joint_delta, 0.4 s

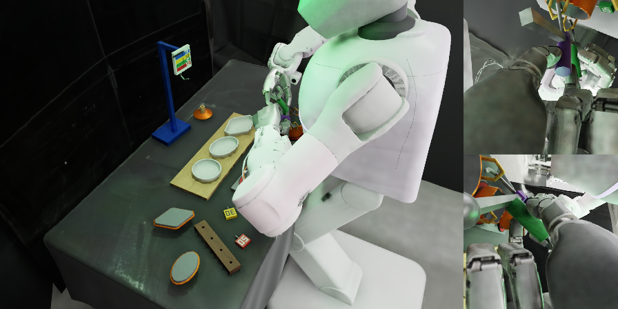R joints 73 -67 -9 101 -60 32 18, 270 -129 141, -72 60 -35, -67 -47 58, 17, tips -41 -83 196, -40 -108 195, -24 -79 95, -4 -81 90, 15 -87 80. L joints 51 -52 -3 117 -109 -28 0, 249 -64 146, -12 -80 -58, 84 -40 38, 14, tips -42 85 193, -42 108 193, -25 78 98, -4 80 93, 15 85 83. Camera -16 879 870, 32 -66 -68, -90 -43 -2

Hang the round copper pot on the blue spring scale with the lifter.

R500500500500501501499483t500500500i500500500 L500500500500499500499520t496492503i497508503r500500500
